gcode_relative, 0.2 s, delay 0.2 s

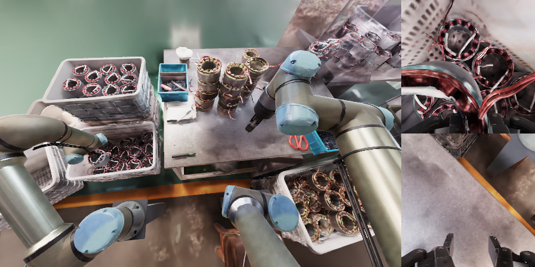R 341 -266 984, 0 -1 -100, -71 70 -1, 48. L 432 751 425, 0 0 -100, 73 68 0, 23. Camera 73 7 1496, 42 -8 -90, -7 -100 5

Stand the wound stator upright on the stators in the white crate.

T1 G91 G1 X0.0 Y0.0 Z0.0 A0.0 B0.0 C0.0 S48.5
T2 G91 G1 X-0.1 Y1.1 Z-12.4 A0.0 B0.0 C0.0 S0.0
